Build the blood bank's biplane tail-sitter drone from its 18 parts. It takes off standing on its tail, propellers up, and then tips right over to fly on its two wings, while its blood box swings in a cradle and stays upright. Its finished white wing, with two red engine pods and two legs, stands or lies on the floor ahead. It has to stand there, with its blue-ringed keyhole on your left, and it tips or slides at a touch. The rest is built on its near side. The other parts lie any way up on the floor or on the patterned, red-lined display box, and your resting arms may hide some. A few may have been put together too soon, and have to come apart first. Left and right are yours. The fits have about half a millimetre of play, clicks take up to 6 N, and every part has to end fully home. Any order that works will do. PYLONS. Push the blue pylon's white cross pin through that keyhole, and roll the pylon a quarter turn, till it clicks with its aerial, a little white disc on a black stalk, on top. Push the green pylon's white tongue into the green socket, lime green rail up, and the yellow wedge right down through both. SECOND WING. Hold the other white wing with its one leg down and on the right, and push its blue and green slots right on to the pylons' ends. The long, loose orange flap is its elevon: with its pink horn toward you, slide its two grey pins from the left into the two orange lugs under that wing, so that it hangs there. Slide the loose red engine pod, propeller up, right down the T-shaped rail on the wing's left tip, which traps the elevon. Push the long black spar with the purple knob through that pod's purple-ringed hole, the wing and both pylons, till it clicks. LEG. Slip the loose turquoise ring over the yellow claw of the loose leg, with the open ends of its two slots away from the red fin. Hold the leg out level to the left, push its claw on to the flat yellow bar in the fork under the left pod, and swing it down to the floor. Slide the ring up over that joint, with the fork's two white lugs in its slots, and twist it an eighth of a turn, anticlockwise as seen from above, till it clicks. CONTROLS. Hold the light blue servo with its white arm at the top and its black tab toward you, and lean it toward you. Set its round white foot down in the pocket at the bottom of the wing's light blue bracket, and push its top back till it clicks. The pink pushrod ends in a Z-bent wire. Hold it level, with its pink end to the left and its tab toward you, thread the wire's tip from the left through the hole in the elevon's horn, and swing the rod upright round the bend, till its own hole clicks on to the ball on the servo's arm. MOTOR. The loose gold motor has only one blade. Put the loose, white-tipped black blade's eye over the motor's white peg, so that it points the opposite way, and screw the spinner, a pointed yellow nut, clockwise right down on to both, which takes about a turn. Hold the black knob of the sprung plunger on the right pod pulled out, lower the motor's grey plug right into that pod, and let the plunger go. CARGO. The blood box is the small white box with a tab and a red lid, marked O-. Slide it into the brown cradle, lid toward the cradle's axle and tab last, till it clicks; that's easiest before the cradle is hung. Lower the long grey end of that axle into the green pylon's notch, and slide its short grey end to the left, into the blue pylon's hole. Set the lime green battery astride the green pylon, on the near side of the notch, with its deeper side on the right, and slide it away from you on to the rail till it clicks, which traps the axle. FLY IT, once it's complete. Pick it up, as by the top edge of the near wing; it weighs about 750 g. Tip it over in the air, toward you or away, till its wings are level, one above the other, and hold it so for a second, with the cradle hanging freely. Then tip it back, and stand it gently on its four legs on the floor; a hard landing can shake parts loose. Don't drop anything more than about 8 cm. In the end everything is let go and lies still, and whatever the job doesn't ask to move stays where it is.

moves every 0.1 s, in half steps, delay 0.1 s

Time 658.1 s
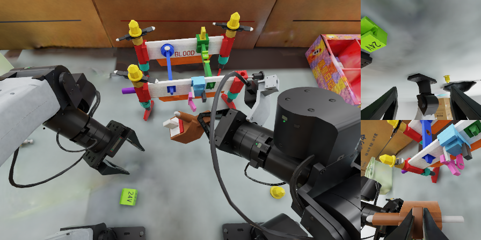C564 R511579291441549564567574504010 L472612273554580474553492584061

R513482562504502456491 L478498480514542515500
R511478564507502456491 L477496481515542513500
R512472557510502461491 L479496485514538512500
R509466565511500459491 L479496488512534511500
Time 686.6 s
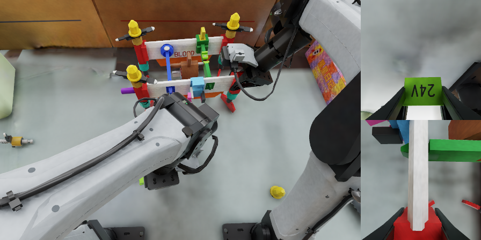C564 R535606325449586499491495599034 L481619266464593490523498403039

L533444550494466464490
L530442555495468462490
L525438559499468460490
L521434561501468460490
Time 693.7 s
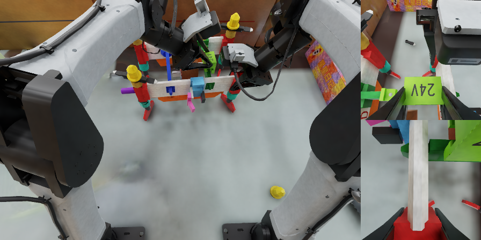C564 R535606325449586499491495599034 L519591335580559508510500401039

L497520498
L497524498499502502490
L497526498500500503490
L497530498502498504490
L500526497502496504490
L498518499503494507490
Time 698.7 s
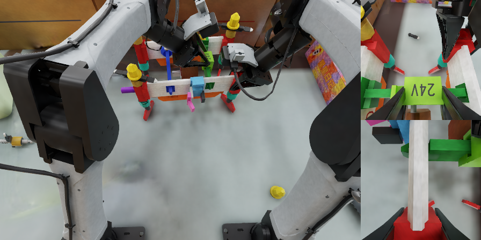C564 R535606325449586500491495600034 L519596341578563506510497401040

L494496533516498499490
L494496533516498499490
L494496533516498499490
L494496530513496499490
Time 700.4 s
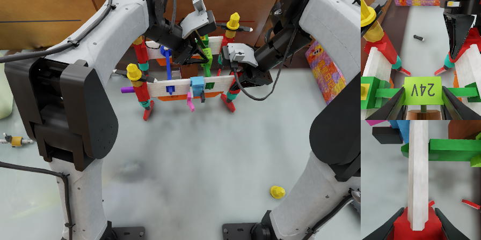C564 R535606325449586500491495600034 L518596344579561509510501401040

L500498507
L500498507
L500498507
L500496507
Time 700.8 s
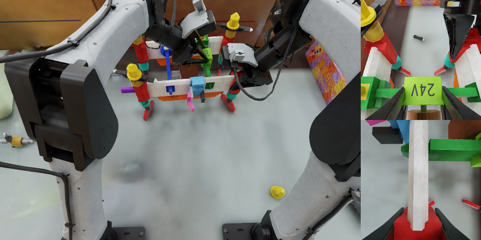C564 R535606325449586500491495600034 L518596344579561509510501401040

L499498509
L499498509
L500498507
L500496507
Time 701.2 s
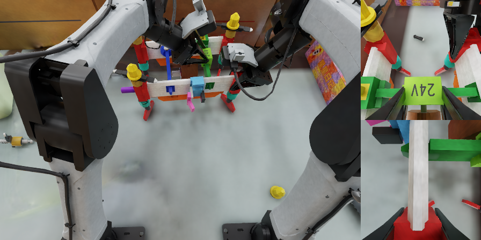C564 R535606325449586500491495600034 L518596344579561509510501401040

L500498507
L499498504
L499498502502500501490
L499498502502500501523
L500498503502500501523
L499498502502500501520
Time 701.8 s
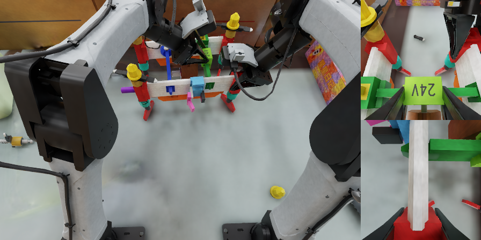C564 R535606325449586500491495600034 L518596345579561509510501401041

L506502485493502500500
L505502482493502500500
L505502482493502500500
L504502483493502500500
L504502483493502500500
L504502483493502500500
L504502483493502500500
L504502483493502500500
L505502486493502500500
L505502486493502500500
L504500488496502499500
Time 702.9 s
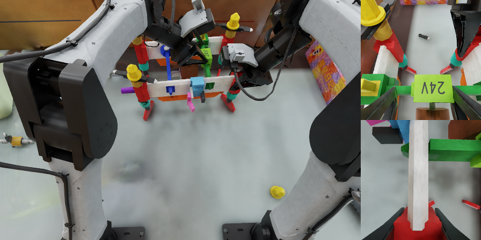C564 R535606325449586499491495599034 L517596347578561513512505401062

L505500489
L505498489
L505498489
L505498489
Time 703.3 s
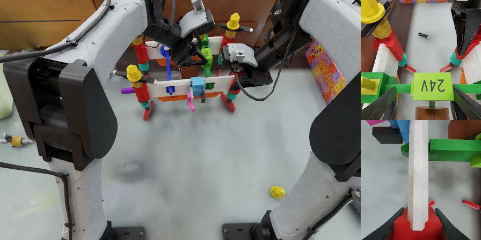C564 R535606325449586499491495599034 L517597347577562512512505401061

L507496490
L507492493
L506490495
L505490496
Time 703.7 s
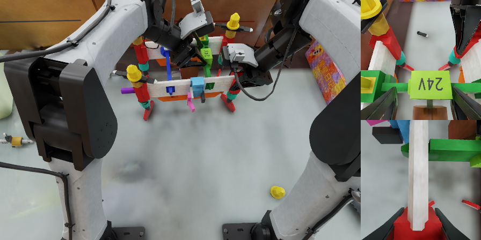C564 R535606325449586499491495599034 L517598346577562512512503401061

L504490498
L504492498
L501494498
hold
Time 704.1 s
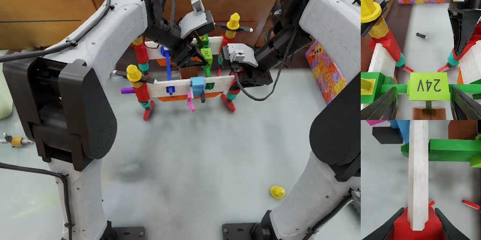C564 R535606325449586499491495599034 L517597346578562511512503401061

hold
hold
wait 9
R500500500499502502531
R500500500499502502531
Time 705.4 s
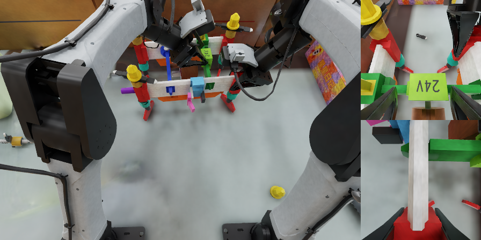C564 R535606325449586499491495599036 L517596345578561511512503401061

R500500500500502500526
R498498506
R498496510
R499496512
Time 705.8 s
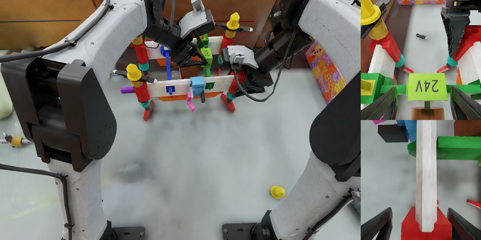C564 R536607324450586497490498600063 L517596345578561511512503401061

R498494510
R498494510
R497494508
R498494506
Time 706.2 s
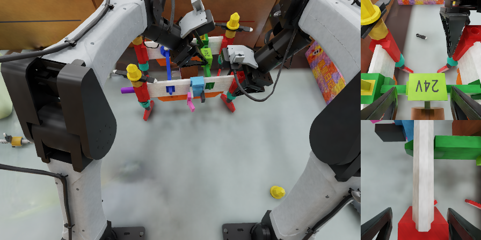C564 R536607325450587498491496599063 L517596345578561511512503401061

R498494503
R498494503
R497496500
R497496500
R497496500
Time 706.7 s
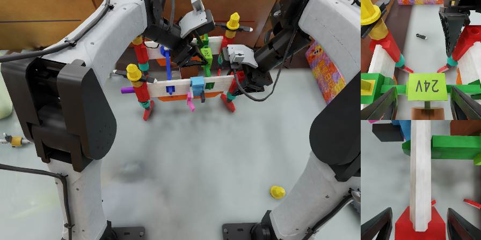C564 R536607325450586499491496600063 L517596345578561511512503401061

R500496500
hold
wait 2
R508484499 L497496493
R517470500 L493490485498502499500
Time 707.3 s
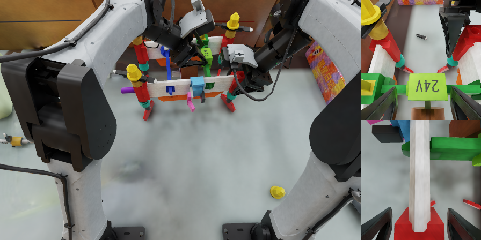C564 R535606325449586499491496600063 L517596345578561511512503401061

R530450499 L479476485
R538440495 L467460484
R540446501500498500500 L450446484
R540458509501496498500 L439436486
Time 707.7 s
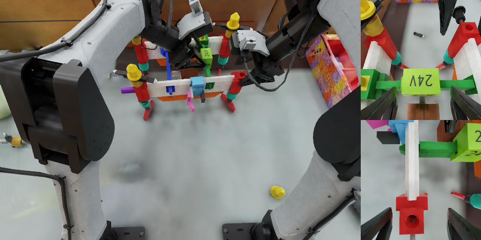C564 R540596328450586506493490599063 L515596344578562510511502401061

R535482512495506497500 L433434487500496500500
R532498510489518495500 L434440483493492503500
R531508505481528492500 L432452479485480507500
R536510508478538490500 L427462478479470510500
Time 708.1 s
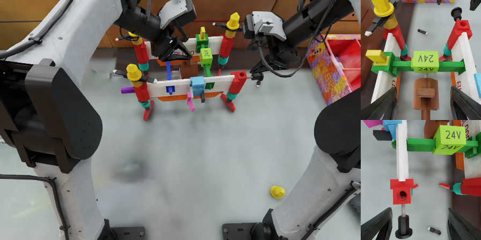C564 R544589331451586511497485599063 L504589344577563513515502401061

R541514511478542487500 L421472477474462513500
R543520508475546487500 L416480478470456515500
R545522505474548489500 L414492477467452516500
R546524508474548489500 L415498475464450516500
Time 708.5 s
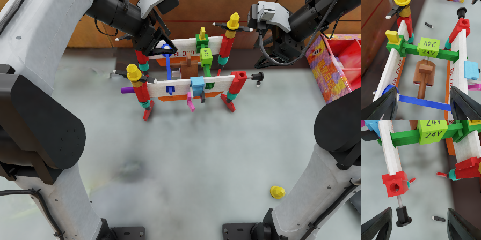C564 R548587334456589516515490598063 L493582342571567520531495405061

R548524509476548488500 L415498472465450515490
R547526506476548488500 L415494472467448516490
R547528503475548490500 L414492467468448514495
R547528506478548490500 L416492463470448515500
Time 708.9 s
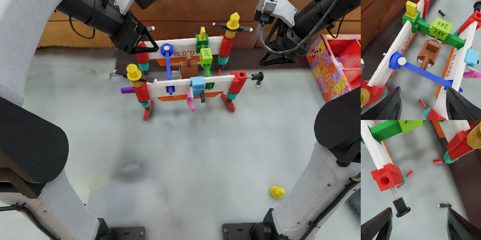C564 R553587336463591518537497593064 L481581339561575526553486416052

R547528506478548490474 L418502467471446514500
R547532503477548491474 L419510473471446514500
R545532505477548491486 L419526483472446512500
R545534502477548491500 L418536492472446512500
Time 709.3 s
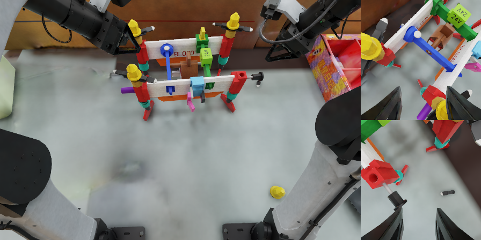C564 R557588337469593519556502583038 L470579335550581531572481434052

R543536498475548490500 L419542494475444512500
R541536494475548490500 L420538500479444512500
R533534494480536491500 L441524500486458510500
R531534495481532492500 L444516503490462510500
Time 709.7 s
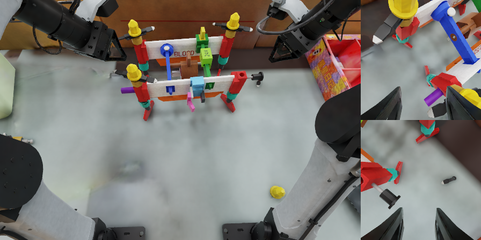C564 R561590338474595518573507568038 L459586334539587531587477456052

R531536495481532492500 L447512502492464511500
R531538495483530493500 L445516498490464510500
R528536495485524494500 L454510500494470508500
R527534499487520494500 L460508499495474507500
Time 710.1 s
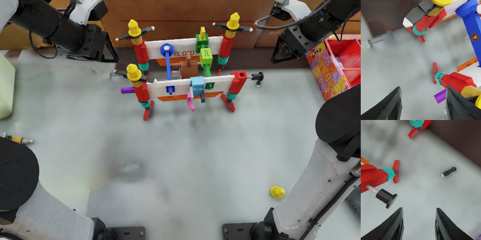C564 R563591337477596516581510557038 L453589334531590532593478471052

R527530507491518491500 L465506498495476507500
R526530508491516491500 L465506498497478508500
R526532508491516491500 L465506498497480508500
R525534510493516493500 L467504499497480508500
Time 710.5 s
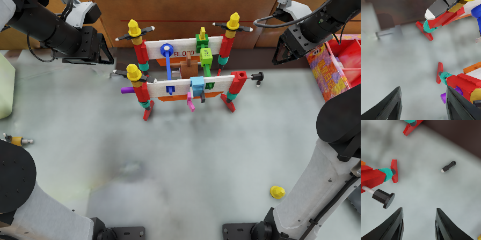C564 R564592337479597515586510551038 L450591333527591532596479480052

R526532511494514491500 L467504499497480508500
R526534511494514491500 L468504497495480507500
R525530510494512491500 L472504498497484505500
R521530508493508493500 L477500498498488506500
